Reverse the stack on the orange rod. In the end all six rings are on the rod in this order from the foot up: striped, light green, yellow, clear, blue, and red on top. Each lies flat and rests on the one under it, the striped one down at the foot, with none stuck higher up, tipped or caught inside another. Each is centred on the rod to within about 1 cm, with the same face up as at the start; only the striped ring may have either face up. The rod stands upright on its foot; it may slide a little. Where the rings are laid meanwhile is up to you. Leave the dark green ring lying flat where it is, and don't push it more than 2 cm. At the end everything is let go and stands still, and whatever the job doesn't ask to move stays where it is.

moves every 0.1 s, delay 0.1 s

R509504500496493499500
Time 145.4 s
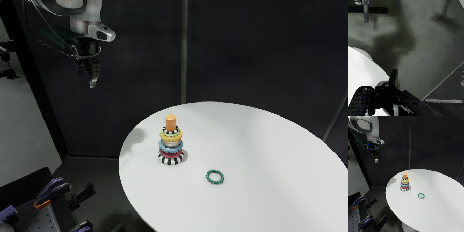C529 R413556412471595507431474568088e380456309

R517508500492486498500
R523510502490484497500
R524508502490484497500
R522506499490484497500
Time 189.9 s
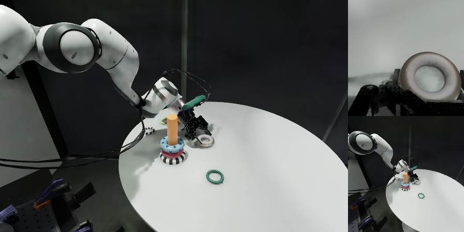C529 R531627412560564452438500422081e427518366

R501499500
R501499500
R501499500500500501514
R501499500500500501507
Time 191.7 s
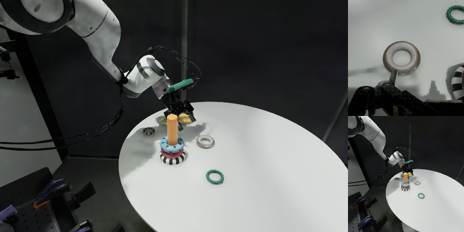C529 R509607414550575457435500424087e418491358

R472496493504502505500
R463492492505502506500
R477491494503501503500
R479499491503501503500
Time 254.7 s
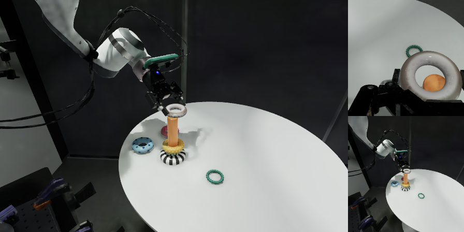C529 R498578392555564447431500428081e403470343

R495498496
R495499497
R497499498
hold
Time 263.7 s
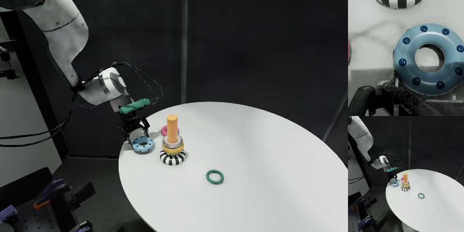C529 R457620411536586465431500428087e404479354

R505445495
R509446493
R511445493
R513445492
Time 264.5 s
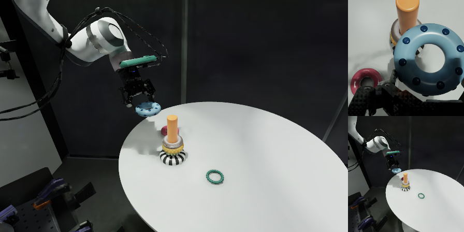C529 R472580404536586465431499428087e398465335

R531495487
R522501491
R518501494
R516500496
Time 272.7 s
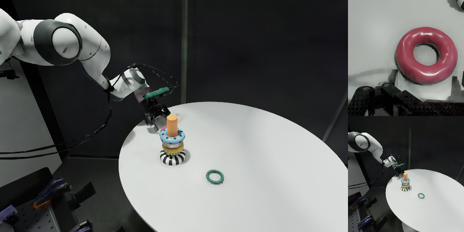C529 R483627440549574454433499426088e410515375

R507507495
R505505497
R504503497
R506502496
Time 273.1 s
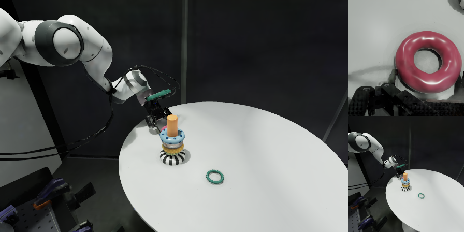C529 R486629438549574454433499426088e411515375

R505501497
R502500499
R499500500
R499500500500499500489
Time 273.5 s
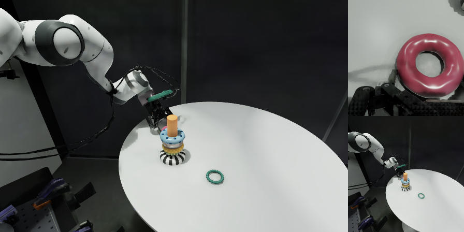C529 R487629437549574454433499426088e412515375

R500501499500500500489
R500500500500500500491
R500501500500500500491
R500501500500500500491
hold
R500485499
R501470498
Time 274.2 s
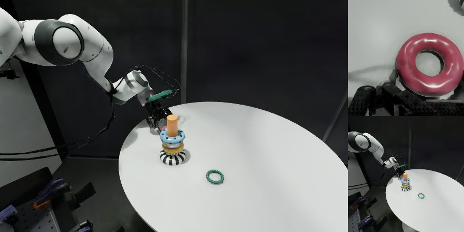C529 R487628437549574455433499426086e411512374

R501453493
R500451488
R499452483
R499451481
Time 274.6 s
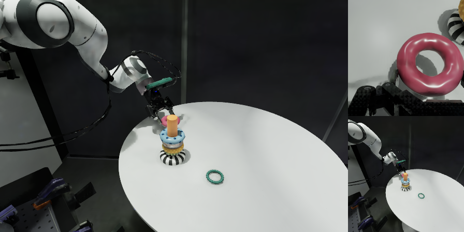C529 R488608434550574455433499426086e409499368

R500451479500501500490
R500452479
R501456474
R502460469
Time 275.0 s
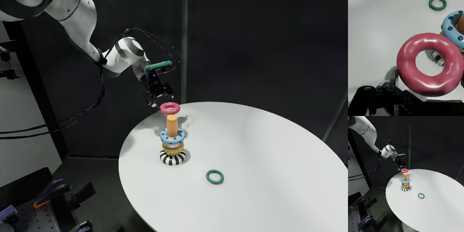C529 R488586423549574454432499427086e406483358

R502473465500501500490
R503484466
R503492472
R503495473
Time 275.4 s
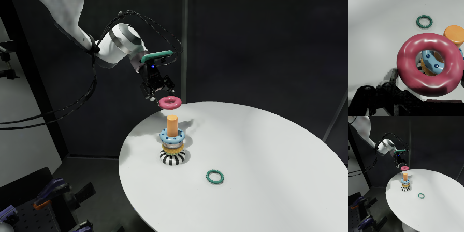C529 R490579412549574453431499427086e404475349

R502498474
R502501475
R502500482
R501499486
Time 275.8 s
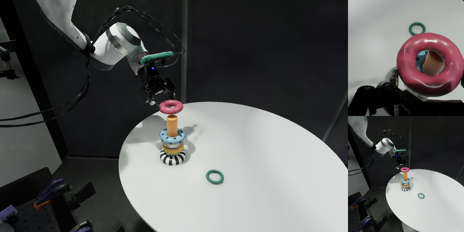C529 R491579402549574454431499427086e403470344

R500500488
R501501489500501500490
R502500491
R501500493
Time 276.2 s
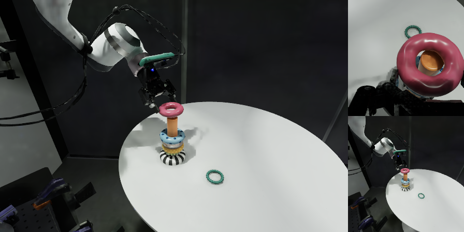C529 R491579397548574453431499428086e402469341

R500500492
R501500492
R502500492
R501500496
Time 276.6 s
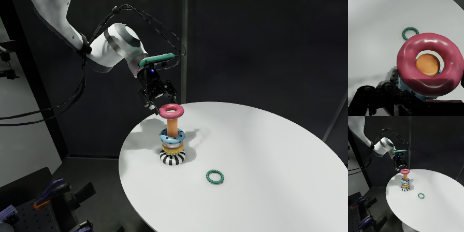C529 R491579395548574453431499428086e402468340

hold
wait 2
R500502500
R500506499
R500516499
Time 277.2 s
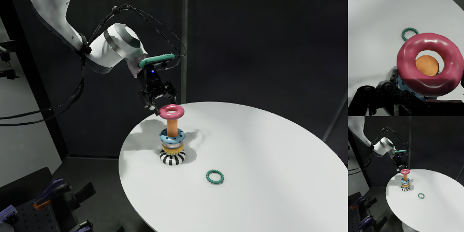C529 R491580394548574453431499428086e403468340

R501523500
R501527501
R501523501
R501518501
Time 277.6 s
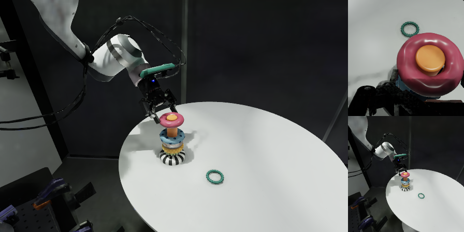C529 R491590394548574453431499428086e404471343

R501511500
R501509500
R501509500
R501511500
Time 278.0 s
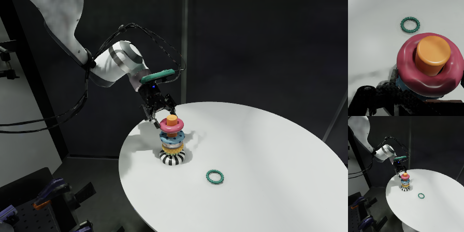C529 R490595394548574453431499428086e406473345

R501510500
R501508501
R501507501
R502508501
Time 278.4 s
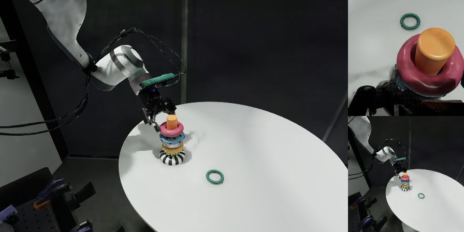C529 R490597394548574453431499428086e406474347

R502505500
R502503500
hold
R501501500500500500514
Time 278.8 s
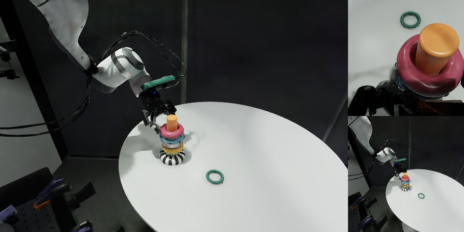C529 R491599394548574453431499428086e407474347

hold
hold
hold
hold
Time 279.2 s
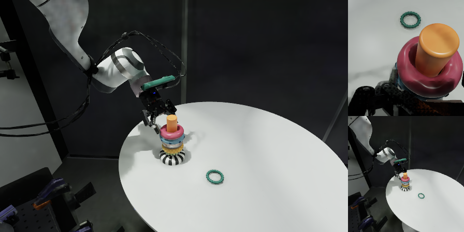C529 R491599394548574453431499428088e407474347

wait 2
R490495510
R481490519
R473485524
R473483521
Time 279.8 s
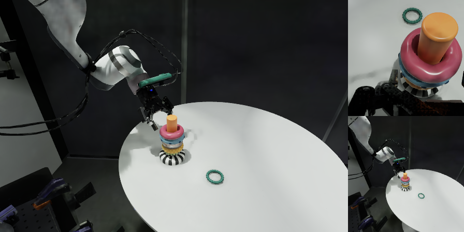C529 R485596401549574454431500427088e405474348

R482488514
R480484517
R475479522
R471475524
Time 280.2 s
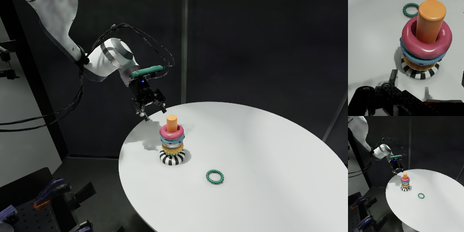C529 R476589409549574454431500427088e401473349

R475479519
R489491508
R497497501
R500501498
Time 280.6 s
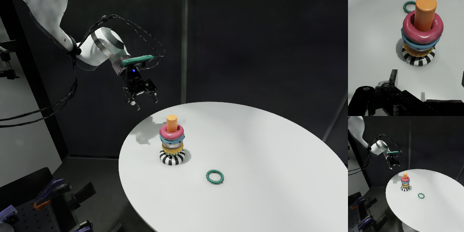C529 R470584415549574453431500428088e399473349

hold
hold
hold
hold
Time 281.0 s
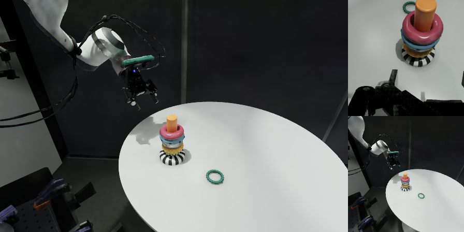C529 R470584414548574453431499428088e399473349

hold
hold
hold
hold
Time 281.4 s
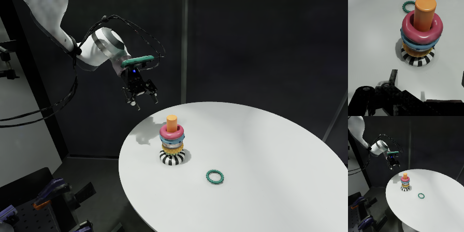C529 R470584414548574453431499428088e399473349

hold
hold
hold
hold
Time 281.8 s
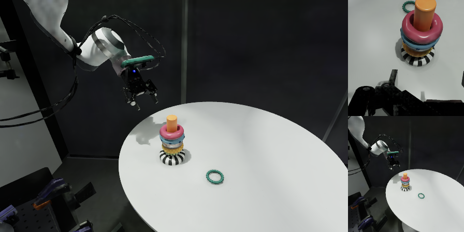C529 R470584414548574453431499428088e399473349

done
